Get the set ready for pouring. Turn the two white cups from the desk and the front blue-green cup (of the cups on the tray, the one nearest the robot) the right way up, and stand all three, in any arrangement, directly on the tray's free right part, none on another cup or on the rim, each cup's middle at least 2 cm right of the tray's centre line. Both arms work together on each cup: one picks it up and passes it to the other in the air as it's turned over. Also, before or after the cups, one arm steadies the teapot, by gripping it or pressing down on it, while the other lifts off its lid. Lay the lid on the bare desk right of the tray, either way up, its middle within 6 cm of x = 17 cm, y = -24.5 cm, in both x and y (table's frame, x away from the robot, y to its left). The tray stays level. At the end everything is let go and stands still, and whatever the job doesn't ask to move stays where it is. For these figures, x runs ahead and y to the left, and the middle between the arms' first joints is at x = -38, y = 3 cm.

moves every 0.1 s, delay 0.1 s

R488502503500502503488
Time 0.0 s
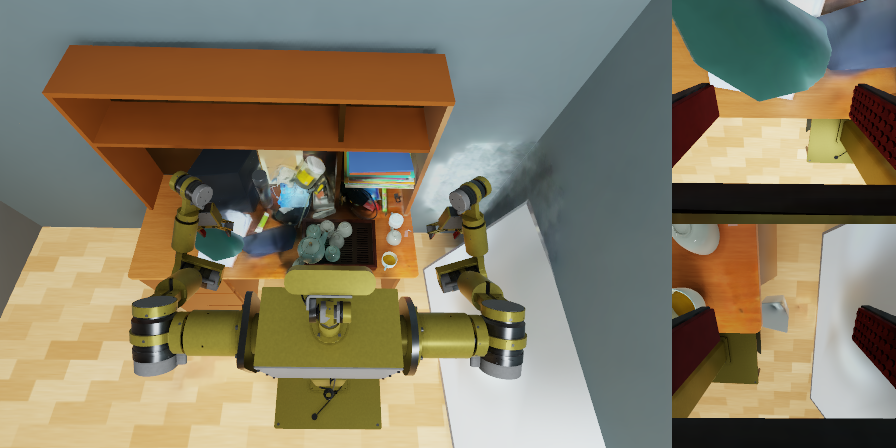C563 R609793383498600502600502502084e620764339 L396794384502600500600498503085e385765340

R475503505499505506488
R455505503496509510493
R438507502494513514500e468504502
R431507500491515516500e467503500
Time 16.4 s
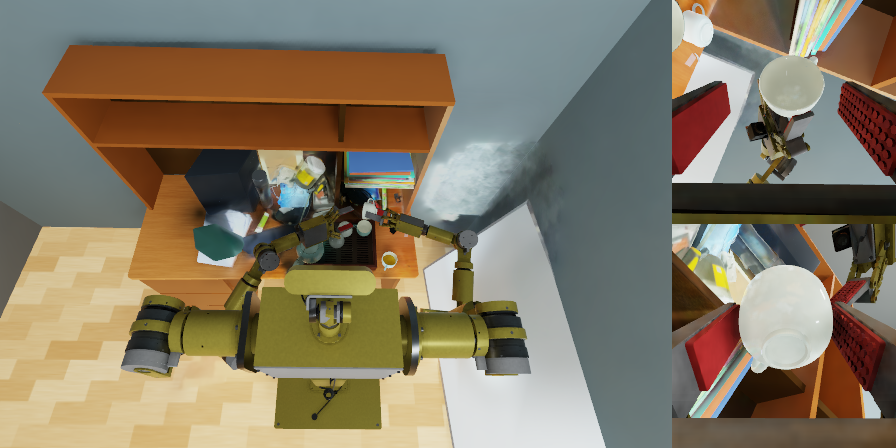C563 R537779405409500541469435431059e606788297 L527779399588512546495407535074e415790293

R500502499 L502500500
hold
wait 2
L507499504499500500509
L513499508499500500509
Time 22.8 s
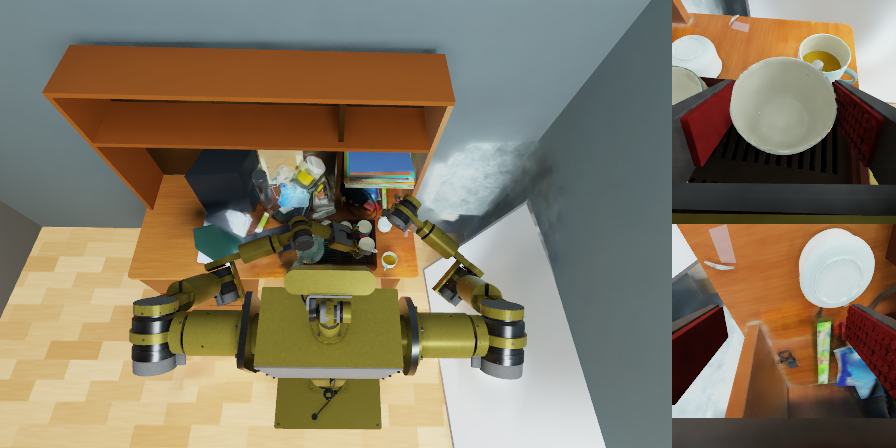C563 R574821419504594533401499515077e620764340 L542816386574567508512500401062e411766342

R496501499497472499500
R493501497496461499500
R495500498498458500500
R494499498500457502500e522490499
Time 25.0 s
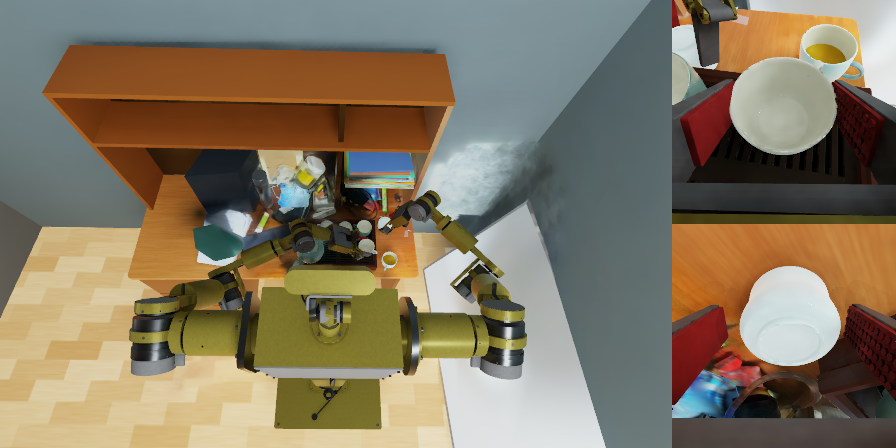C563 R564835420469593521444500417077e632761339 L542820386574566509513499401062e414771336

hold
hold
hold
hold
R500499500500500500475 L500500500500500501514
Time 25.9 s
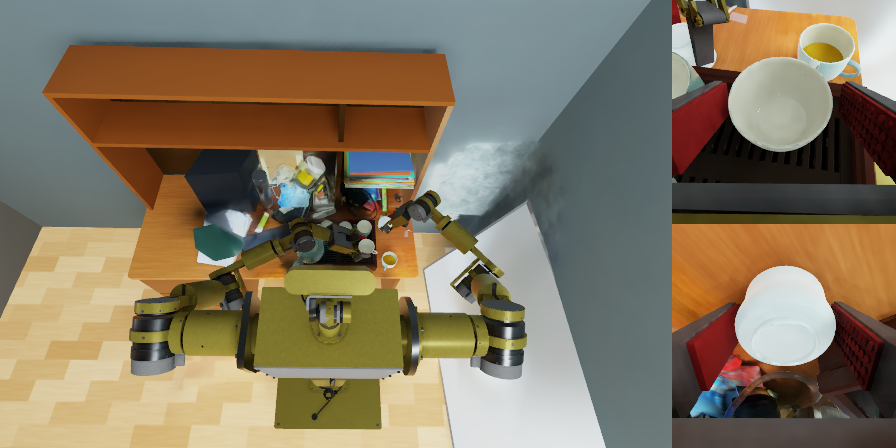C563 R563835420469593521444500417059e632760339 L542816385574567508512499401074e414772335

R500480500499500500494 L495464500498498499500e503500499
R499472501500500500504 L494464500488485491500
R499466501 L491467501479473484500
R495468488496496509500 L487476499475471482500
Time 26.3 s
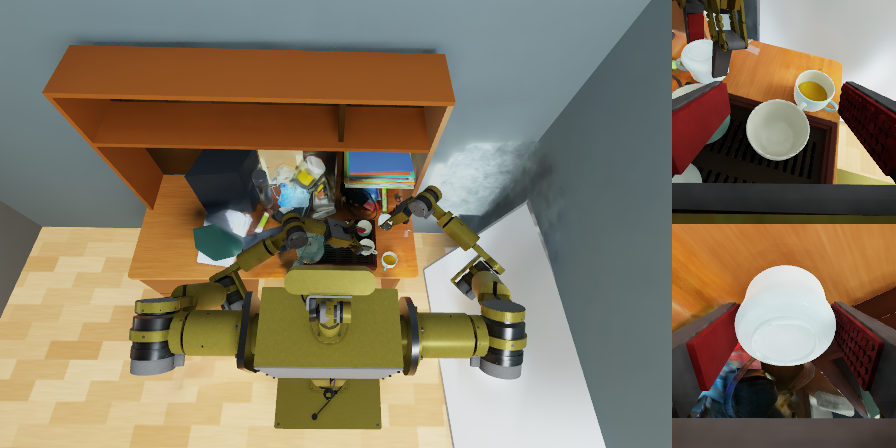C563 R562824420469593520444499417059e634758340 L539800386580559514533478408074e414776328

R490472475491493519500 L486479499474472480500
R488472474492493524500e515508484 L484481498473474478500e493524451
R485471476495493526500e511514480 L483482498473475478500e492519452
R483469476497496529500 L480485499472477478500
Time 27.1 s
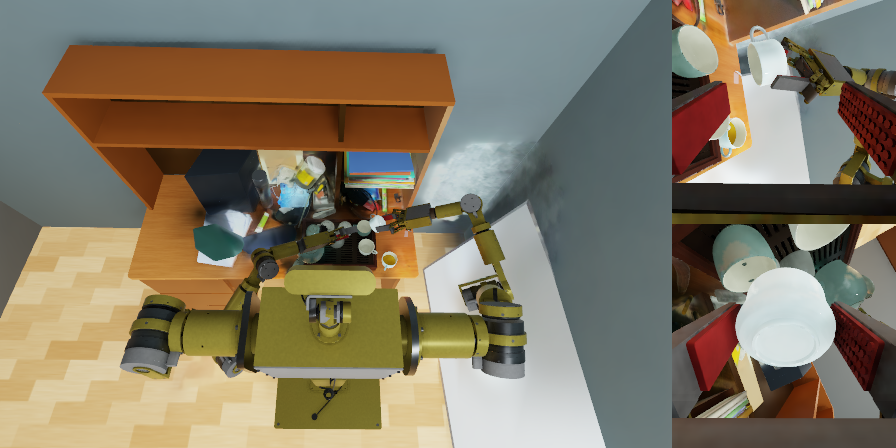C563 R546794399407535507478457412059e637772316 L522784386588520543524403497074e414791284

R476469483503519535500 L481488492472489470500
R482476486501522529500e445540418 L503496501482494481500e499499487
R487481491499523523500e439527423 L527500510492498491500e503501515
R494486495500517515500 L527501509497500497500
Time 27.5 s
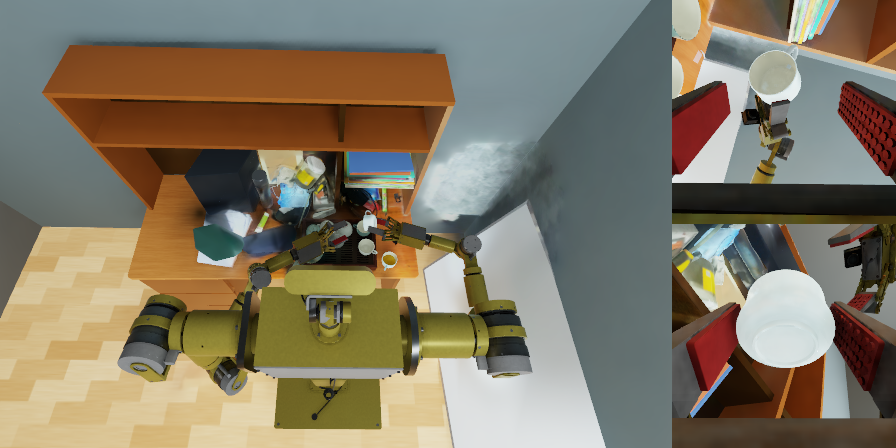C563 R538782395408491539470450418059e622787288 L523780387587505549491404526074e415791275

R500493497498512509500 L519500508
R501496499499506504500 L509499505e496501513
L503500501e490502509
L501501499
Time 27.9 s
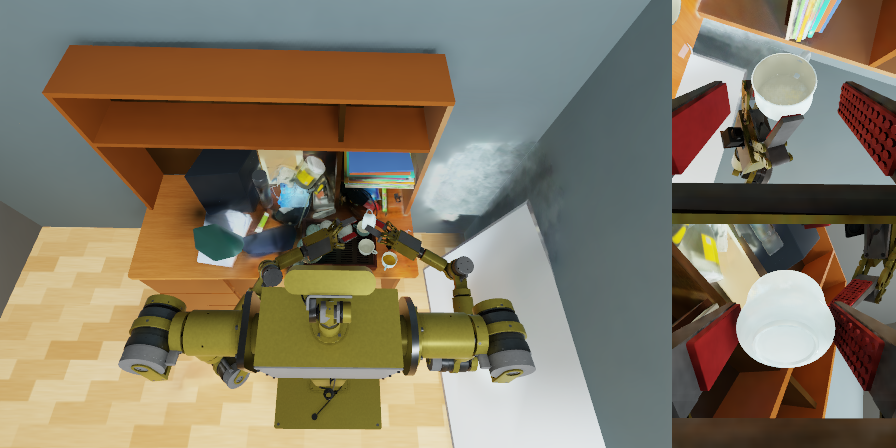C563 R537780394414485548467446423059e611790275 L528780389587505549490404526074e416791279

hold
hold
L505500504499501500509
L509501508498500500509
L518499512500500500507
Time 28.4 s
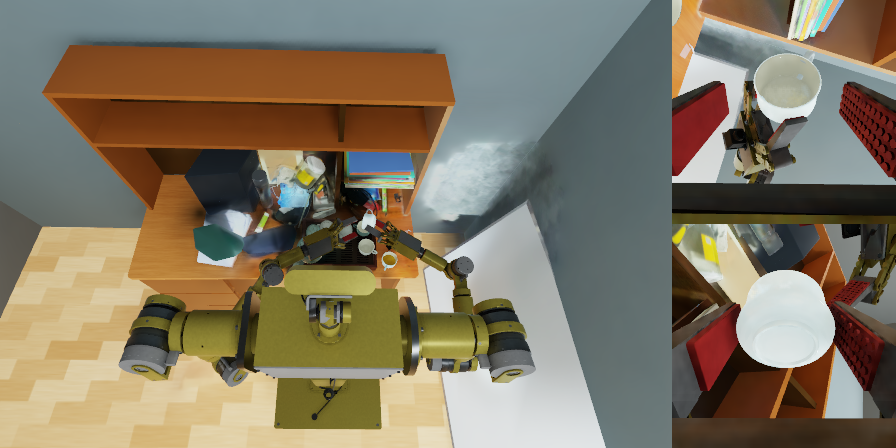C563 R537780394414485548467446422059e611790275 L530780390587505549491404527080e416791283

L526499513e500499530
L523499511e494499529
L517500507
L508500504
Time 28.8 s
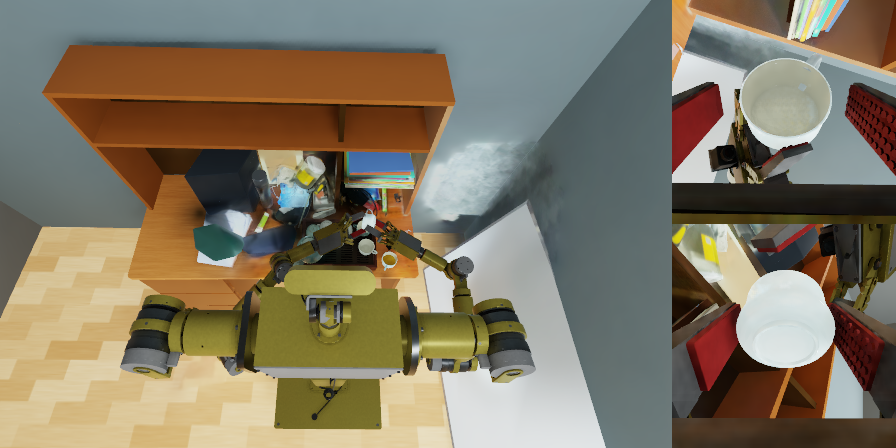C563 R537780394414485548467446422059e611790275 L539780395587505548491404527081e418790290

L502499501
hold
hold
L501500501500501500471
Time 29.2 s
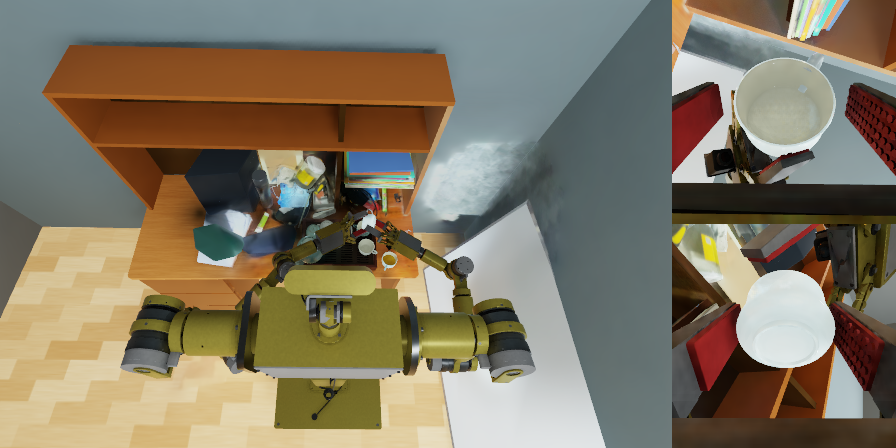C563 R537780394414485548467446422059e611790275 L540780395587505548491404527081e419790292

L501500501500501500471
L500500501500500500478
L500500500500500500494e494501504
L500500500500500500494e494501505
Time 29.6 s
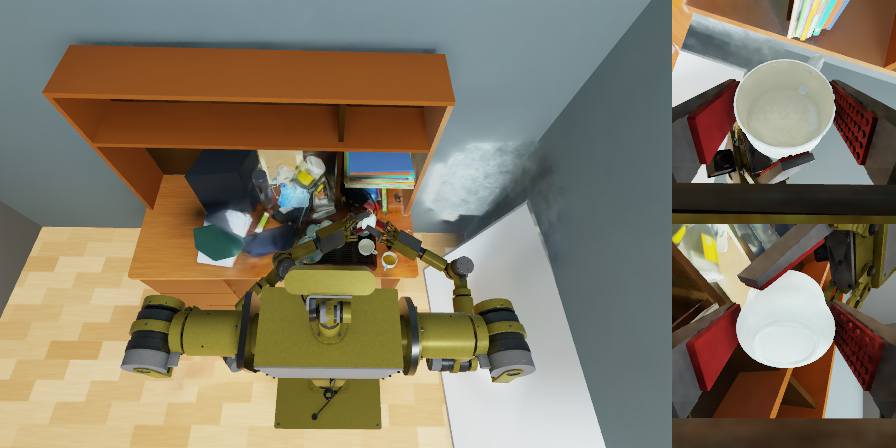C563 R537780394414485548467447422059e611790275 L540780396588505548491404527059e418790293

L500500500500500500494
L500500500500500500504
hold
R500500500500500500520
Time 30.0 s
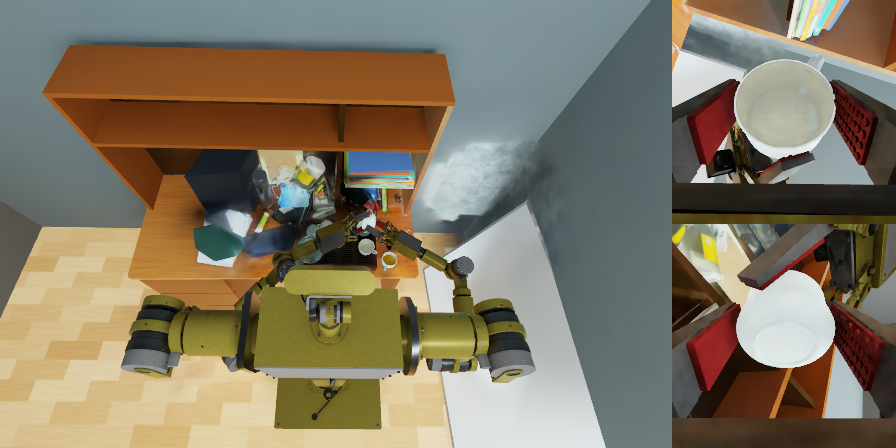C563 R537780394414485548467447422059e611790275 L540780396588505548491404527059e417790293

R500500500500500500520
R508502495500500500517
R517504491500500500505 Le490501507
R525506487 L500502498505503504500e478500520
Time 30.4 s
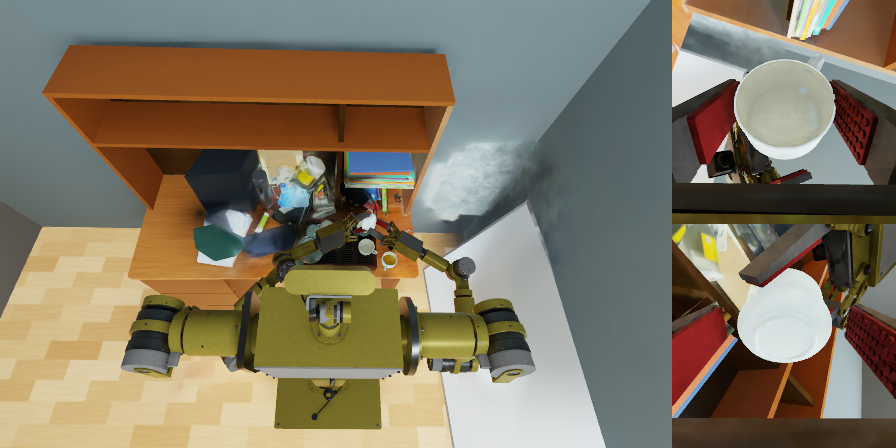C563 R541780392413484548467447422078e614789275 L540780396588505548490404528059e414789297

R531507483500499499500 L500505495511507510500
R520509486508486492500 L497509493520512516500
R508510490515475486500 L494512491528516522500
R507505498517473482500 L488516492530518524500
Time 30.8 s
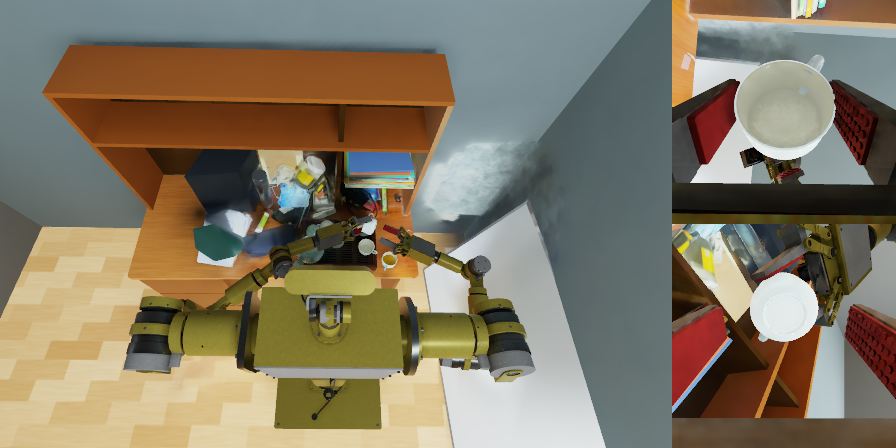C563 R549784384404490527479460411078e625785285 L539784392593514535516401497059e400784314

R506503501518472480500 L486517493531520524500
R506505501518473476500 L485517493533522523500e467454558
R506506502518474472500 L487514492533523521500e481456546
R505507500517476469500 L488512492530523519500
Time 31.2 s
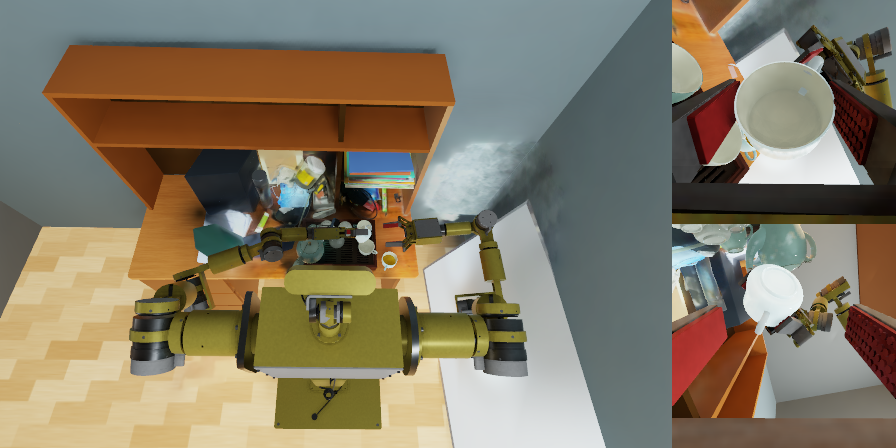C563 R551788383404525487510487401078e638772317 L535791386593533515535427441059e385768338

R504507500516479467500 L487514493531524518500
R505507501514484470500e494467542 L488514493530526517500e508476521
R506505503513488474500e489474532 L488514493529527516500e514480518
R505502504510492482500 L488516495528528514500
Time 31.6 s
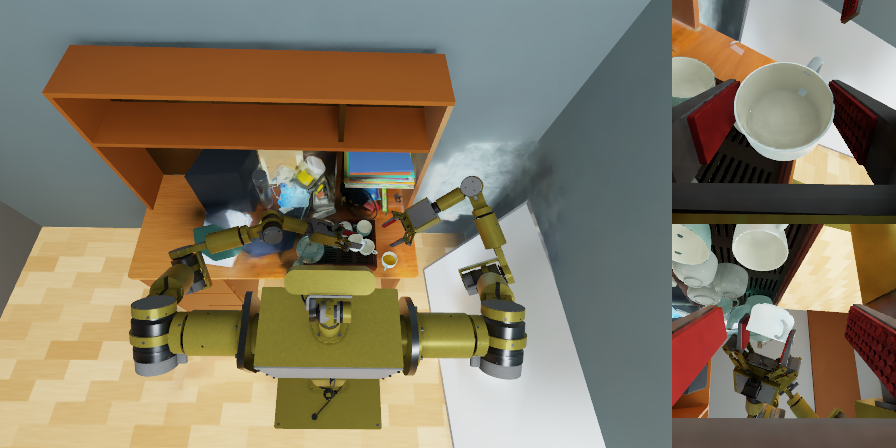C563 R554792383432569475532497405078e640757337 L530798381584554498514474404059e387756350

R503500504507495488500 L487521496527529514500
R502500502503498494500 L491531501516516509500e517507498
L497538504504503503500e513527484
L497535503
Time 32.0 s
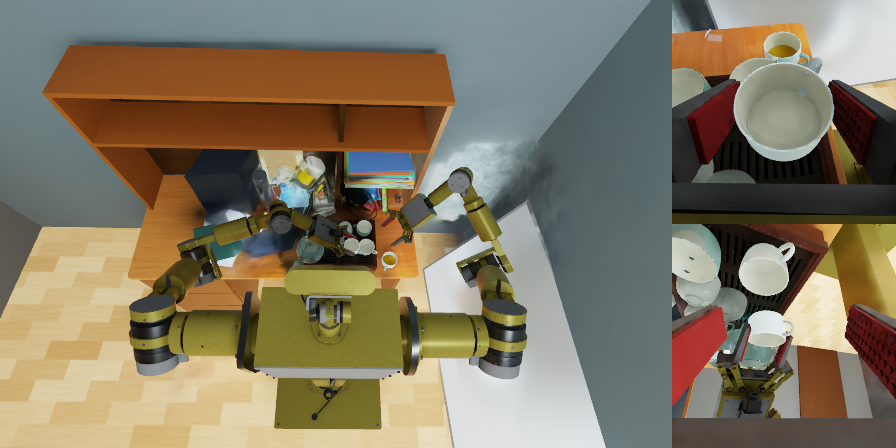C563 R555792384441577476536499407078e638752342 L527810379575566491487500401059e393754352

L497527503
L497515504e505514489
L497506504e504510492
L499502504
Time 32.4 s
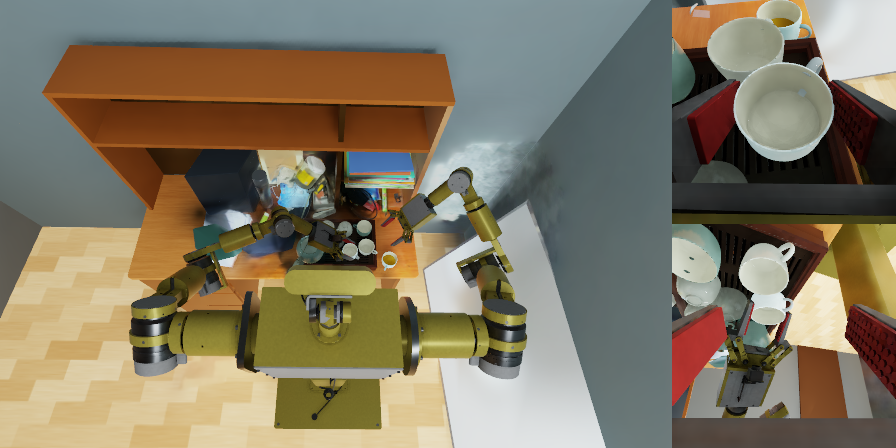C563 R555792384441577476536499407078e638752342 L526817379574566491488500401059e396760347

L497503505
L497502505
L497502505
L498502503
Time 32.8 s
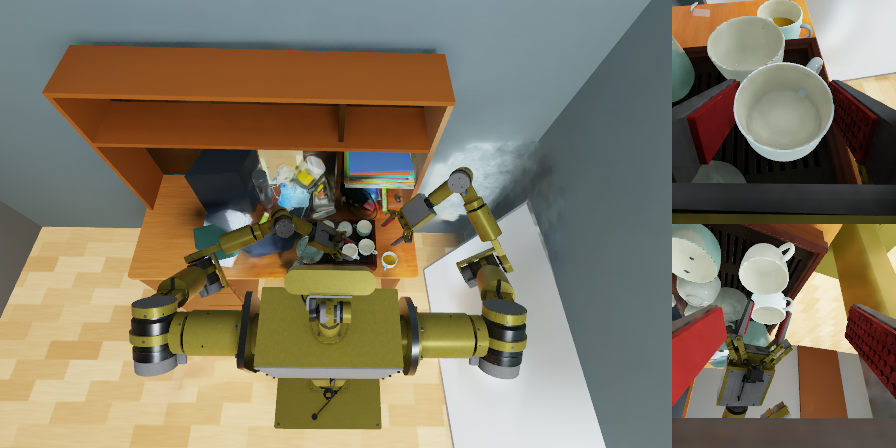C563 R555792384441577476536499407078e638752342 L526817379574566491488500401059e396761347

L499501502
hold
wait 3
L502505501501500500500
L503509502
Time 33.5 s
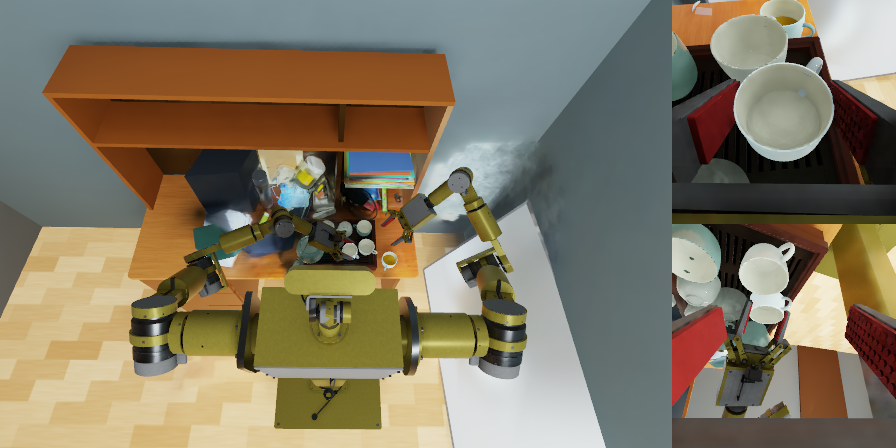C563 R555792384441577476536499407078e638752342 L526818381574566492489501401059e397762346

L500511501e510516487
L498512500500499501500e512520482
L500506499
hold
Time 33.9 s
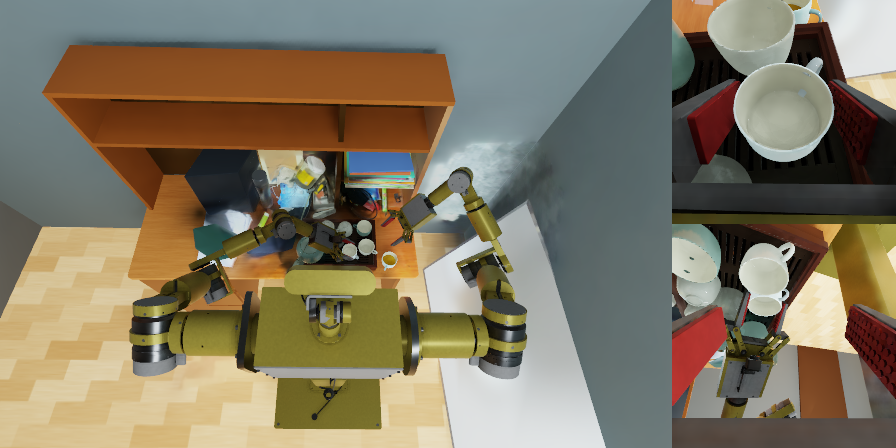C563 R555792384441577476536499407078e638752342 L526821381574567493490501401059e399766343

hold
hold
R499500500500500500463 L500500500500500500517
R499500500500500500463 L500500500500500500517
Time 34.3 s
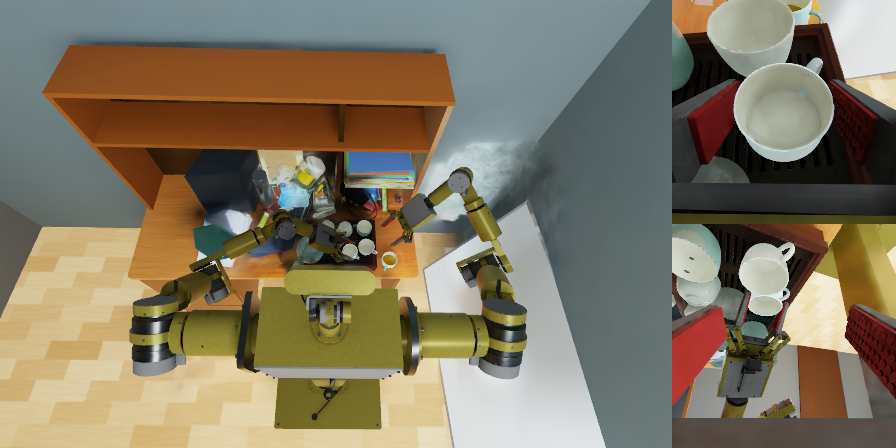C563 R555792384441577476536499407068e637752342 L526821381574567493490501401061e400767342

R493499500500500500473 L500493499500501500514e509508492
R485498501499500501493 L501486499e511509491
R472495500499500501506 L499474501
R462494499 L495467502
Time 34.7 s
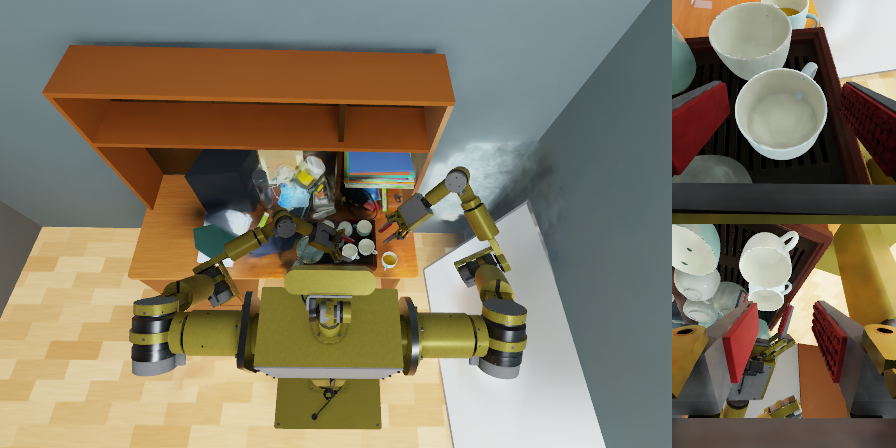C563 R549791384440576476535498406040e633752344 L526816380574567492489500401074e402767342

R454493498499500501500 L481459498493496506500
R448491497 L469453491486493513500e504478520
R446490497 L459454489486491519500e509472523
R447491497 L454458486484487523500
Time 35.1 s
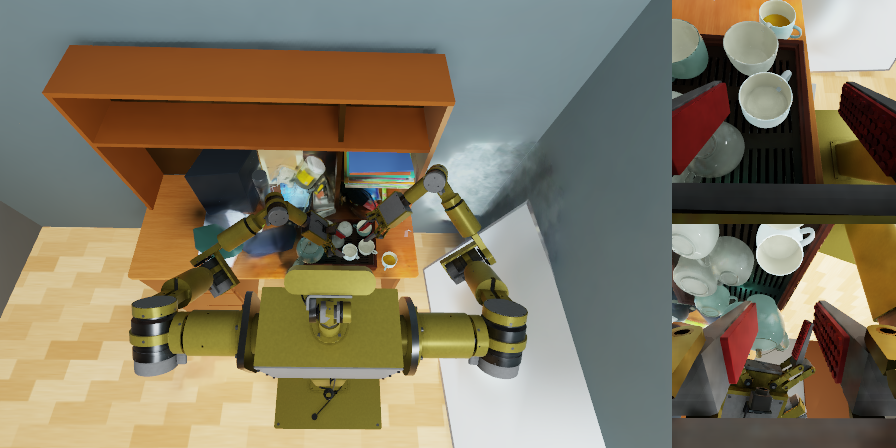C563 R527788383439575475535497406040e621752349 L512799376560579486501481402074e402758349

R447491497e458497509 L448467485488481526500
R448491497e457494508 L444474484491478529500
R447491497501499500500 L443487484497475529500
R449492497 L444496485502472529500
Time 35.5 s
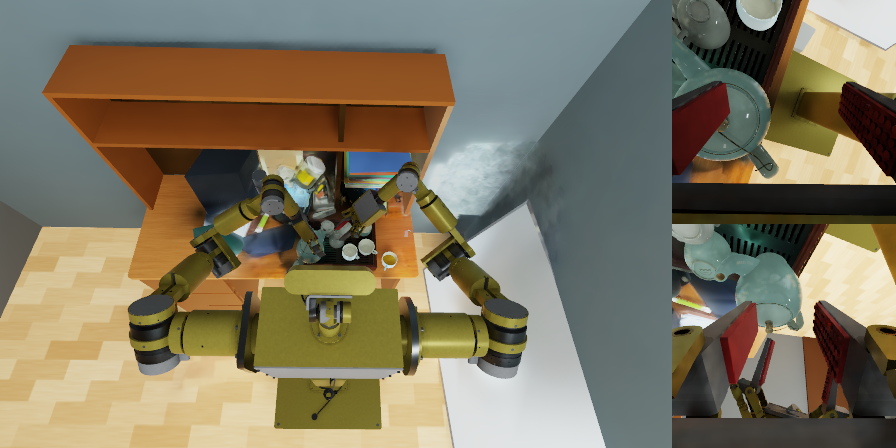C563 R505785383440576476535498406040e605749353 L486788369526596488546476414074e406747357

R459498496501499499500 L453506487505475524500e517504497
R469504495 L463512492508479518500e517517490
R480507495e494494503 L481515492504489509500
R488508496e502495503 L495515496501497502500
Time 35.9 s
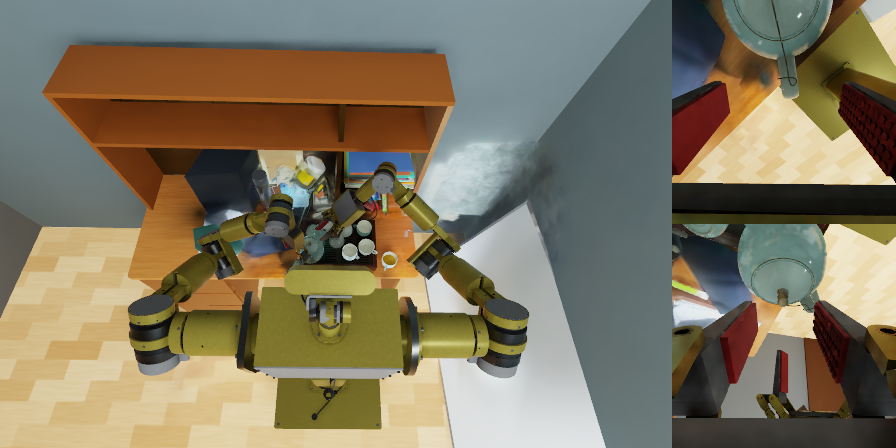C563 R490785381440576476536499407040e595746355 L470792364501600500573499432074e410747356

R496506498 L498508499
L499502500e504506496
Le505505497
hold
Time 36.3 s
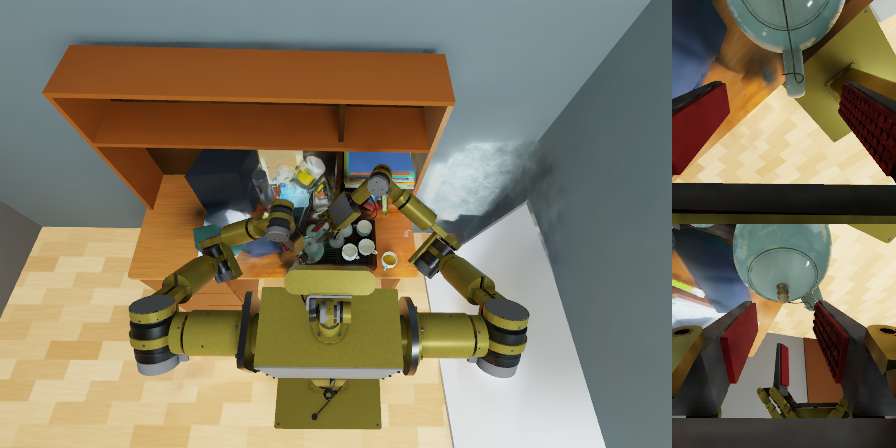C563 R489787381440577476536499407040e595745355 L469795364500600500575500433074e410750355

hold
hold
R494507499501500500500 L500507498500498500477
R488515499 L501514496500495500477
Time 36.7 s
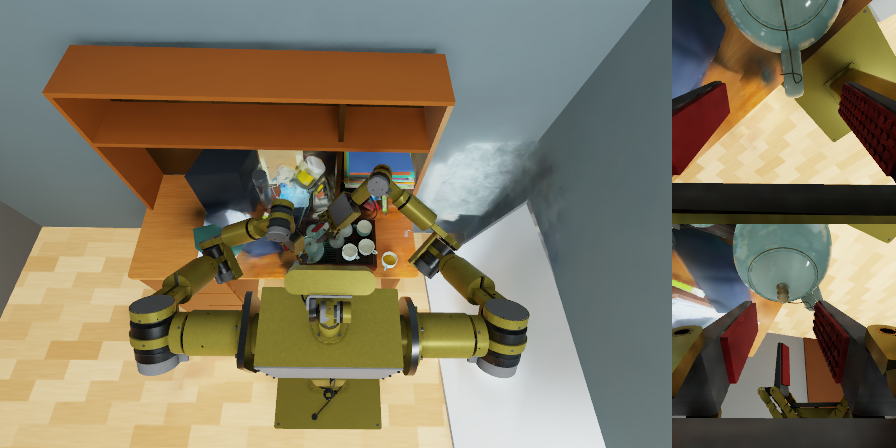C563 R489788382440577477535499406040e594745355 L470795364500600500575500434069e410752353

R486518496 L500524496500496500483
R486518494e497501500 L499531497e501527481
R489515495e500498501 L498526498e505526480
R493511496 L501519496
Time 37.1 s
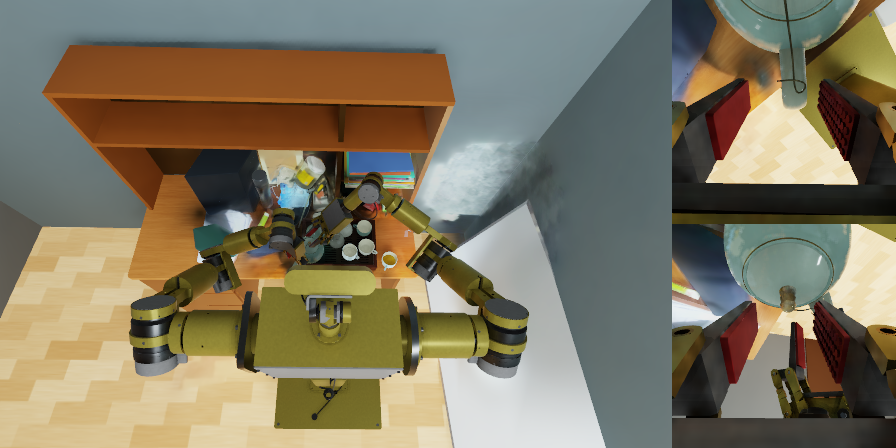C563 R482795379440577476536499407040e592747354 L469806363501600500577500437049e409758349

R497505498 L500509498
L499502499
hold
hold
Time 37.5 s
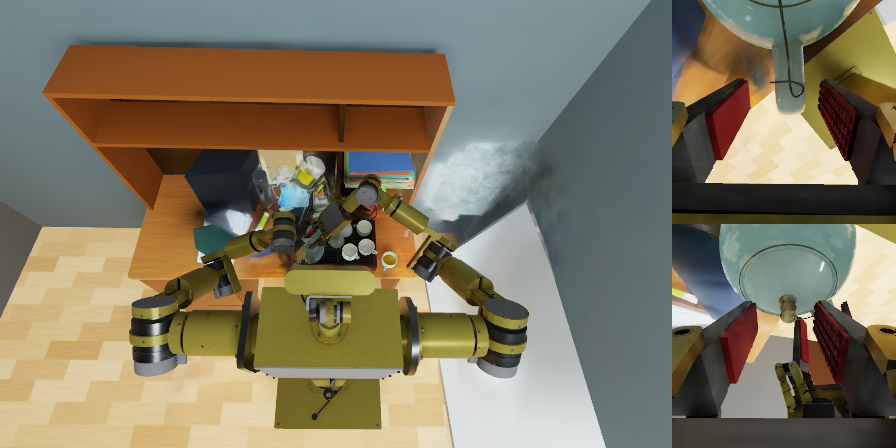C563 R482796379440577477535499406040e592747354 L470808362501600500578499437049e409761347

R499500499501500499467 L500500501500499501460
R499501498501500499467 L500500500500499501460
R499500498500500500479 L500500500500500500462
R499500500500500500495 L500500500500500500482e504505495
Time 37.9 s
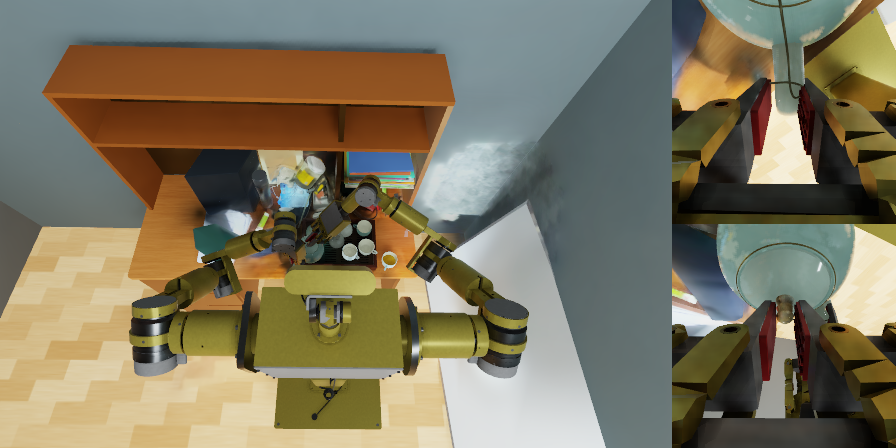C563 R482797379441577477536500407013e592747354 L470809362500600500578500437010e410761347

R500500500500500500495 L500500500500500500491e505505495
R500500500500500500495 L501500499500500500491
L500500500500500500491
hold
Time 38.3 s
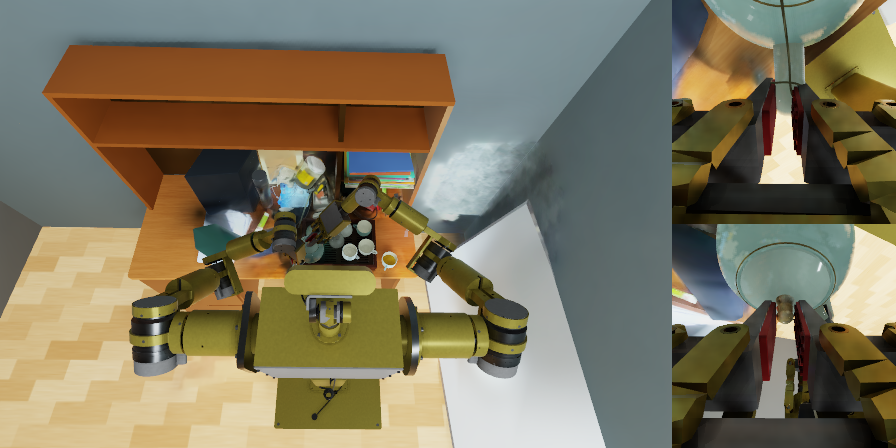C563 R482797379441577477536500407013e592746354 L469809363500600500578500438010e410762346

R500492500
R500483500
R499478501
R499477501
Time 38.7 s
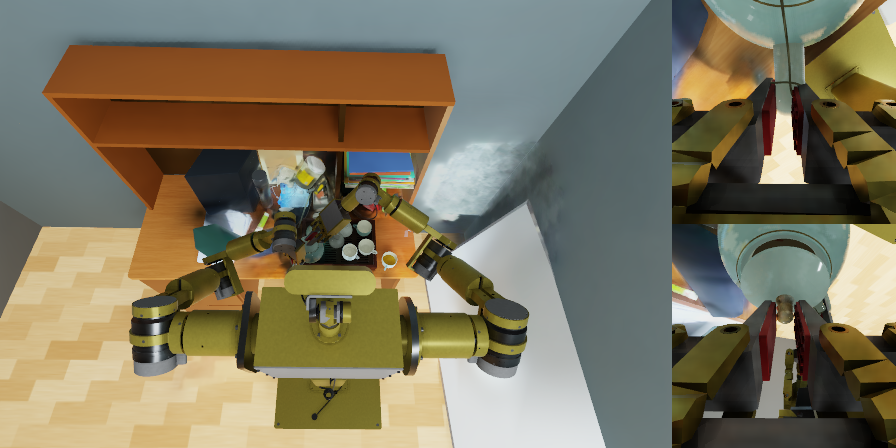C563 R482791379441578477536499407013e593745355 L469809363500600500578500438010e410762346

R514480509499505501490
R528484516498510502490
R546501523497515502490e550516494
R559515526497519502490e559526485
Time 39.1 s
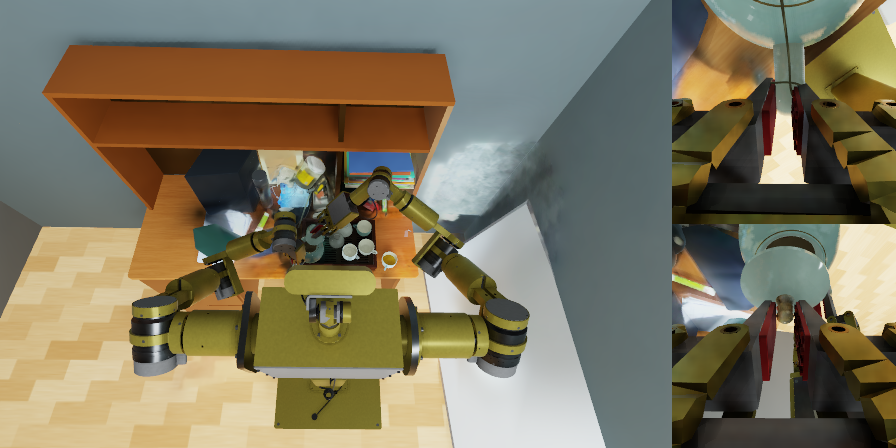C563 R492785384436575483522497403013e603747354 L469809363500600500578500438010e410762346

R565521527497520501490
R563520526498519500490
R563520526499518499490
R564521525499518500490
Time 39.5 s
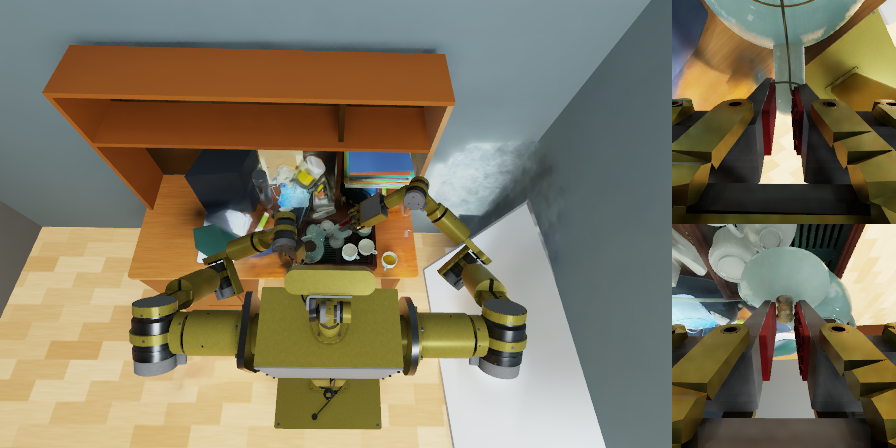C563 R519793396433574500493494400013e625756344 L469809363500600500578500437010e410762346

R564521526500518499490e533519469
R564520526500517498490e526516470
R562520525500516498490
R563520526501515497490
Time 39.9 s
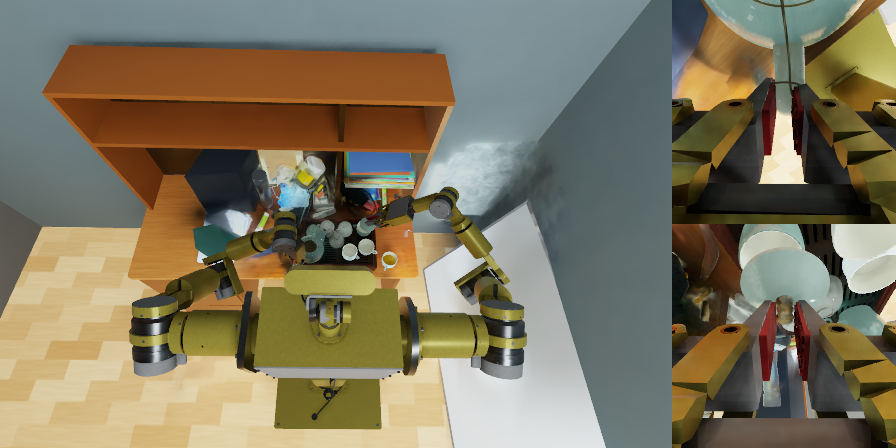C563 R547801408437575518467495406013e639762332 L469809363500600500578500437010e410762346

R561524524502513496490
R560530522503513496490
R534538511501507498490e500516478
R511545502e488519484
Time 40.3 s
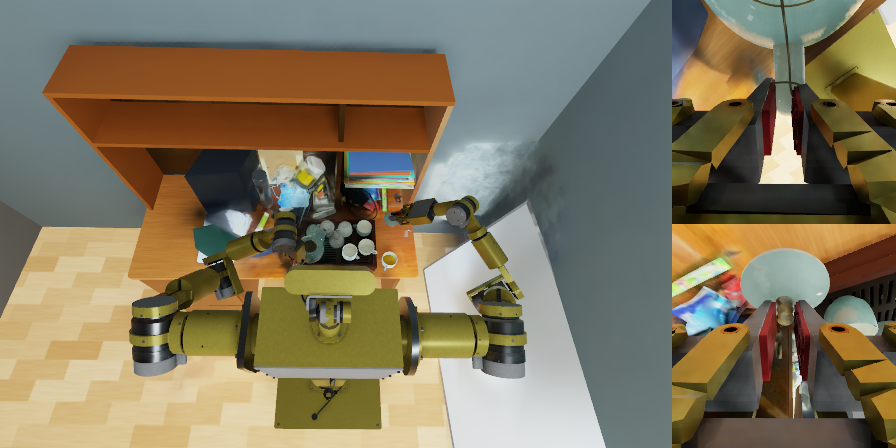C563 R570814417445578531452501412013e646766322 L469809363500600500578500437010e410762346

R501537499
R500527498
R500514499
R500503499
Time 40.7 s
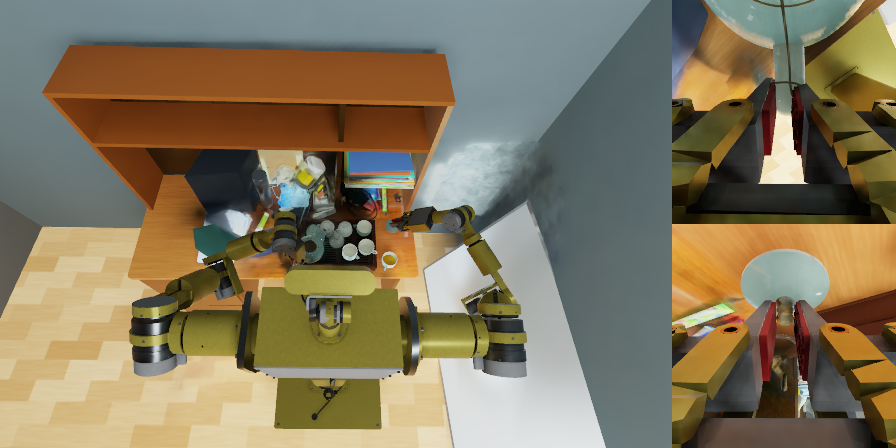C563 R570826416445578530452499412013e643770319 L469809363500600500578500437010e410762346

hold
hold
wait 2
R500505501 L500500500500500500540
R499511502501501500490 L500500500500500500540
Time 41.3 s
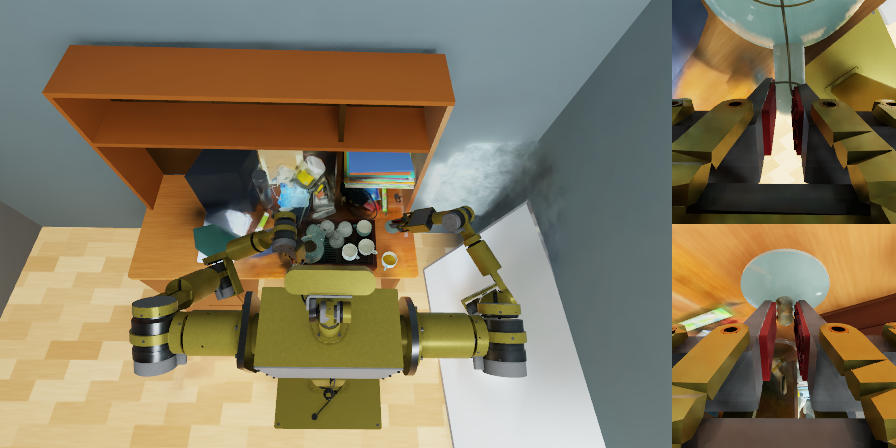C563 R570827416445578530452500412013e643771318 L469809363500600500578500437015e411762346

R499513501 L500492500500500500540
R500513499 L500484500500500500526e514499498
R500507500 L499471501500500500512e517494502
L499461500500500499505
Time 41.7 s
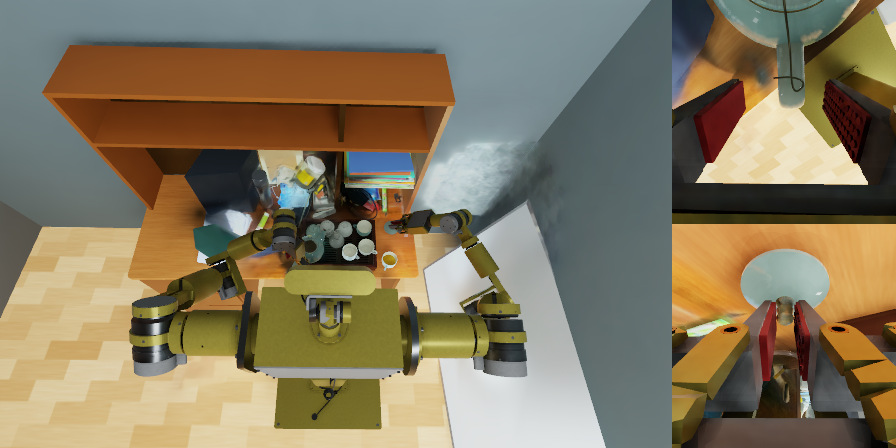C563 R570831417445577531451500413013e642772317 L469802362499600499578500437059e413761346

L484466501
L469474501
L473484501e474487513
L482491500e472485514
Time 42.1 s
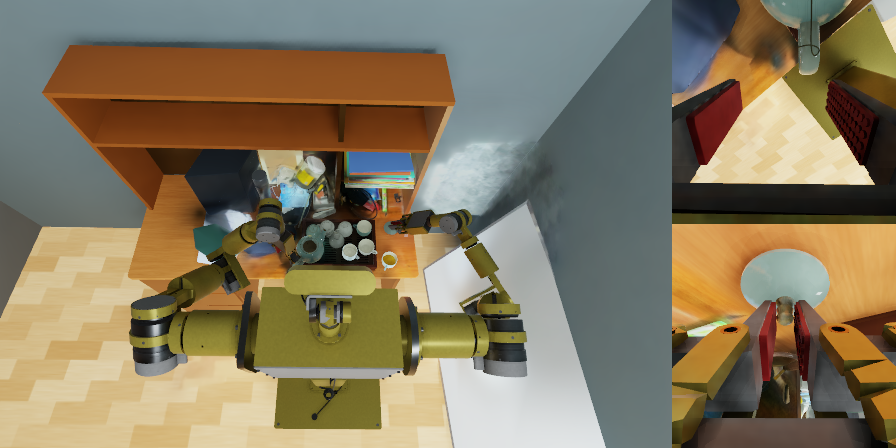C563 R570831417445577531451500413013e642772317 L460790362501600500578499437060e413757349

L487496501
L497499501
hold
hold
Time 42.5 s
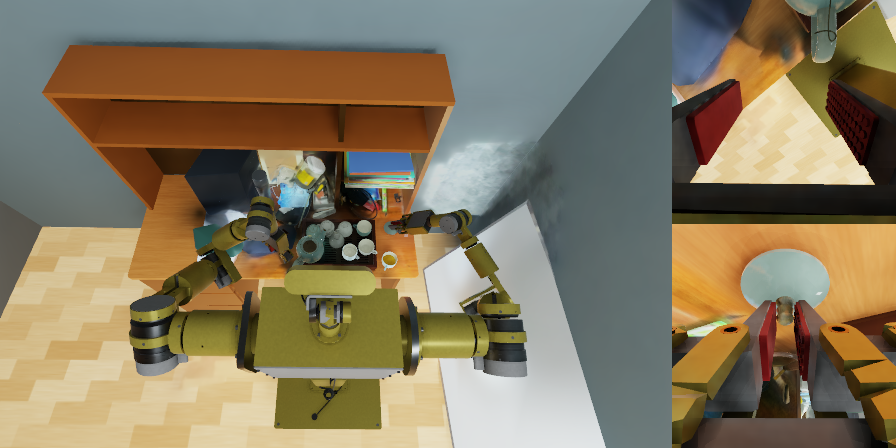C563 R570831417445577531451500413013e642772317 L457789363500600500578500437060e407755352

R500500500500500500540
R500500500500500500540
R502492499500500500540
R504485498500500500533
R507472497500500501519
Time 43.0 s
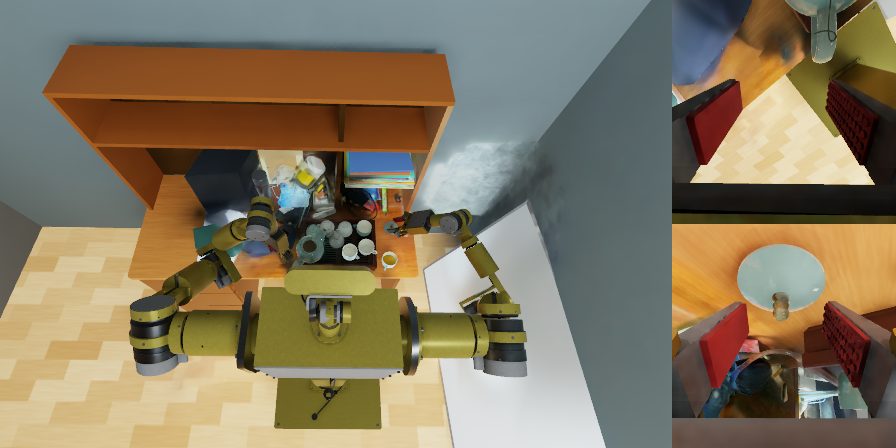C563 R570828416445577531451500413061e643771317 L457789363500600500578500437060e407755352

R511462497500501501510
R514457495
R516455492
R512467494e506493503
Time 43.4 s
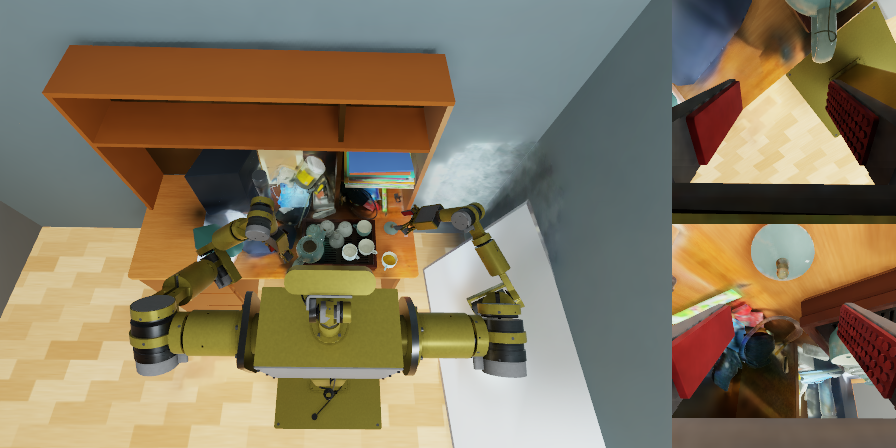C563 R575810413444577531451499413070e648767318 L457789363500600500578500437060e407755352

R508478496500499499500e501497502
R503489497
R501497500
hold
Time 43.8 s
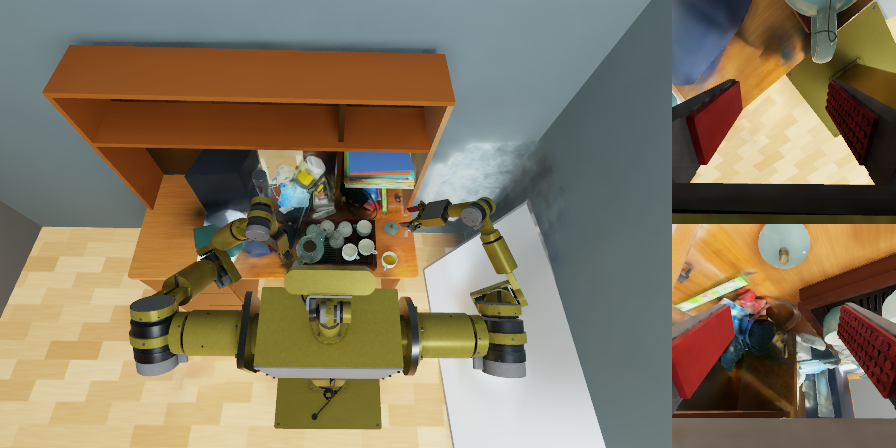C563 R577805412445577531451500413070e650765319 L457789363500600500578500437060e407755352

hold
hold
hold
hold
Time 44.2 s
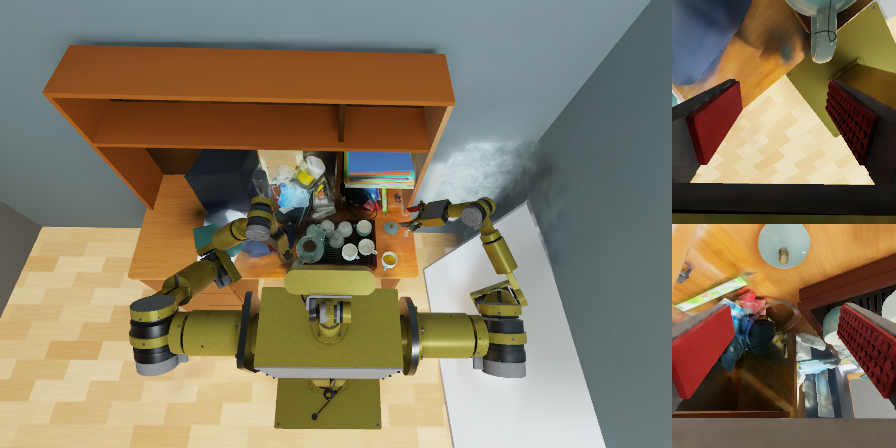C563 R577805412445577531451500413070e650765319 L457789363500600500578500437060e407755352

hold
hold
hold
hold
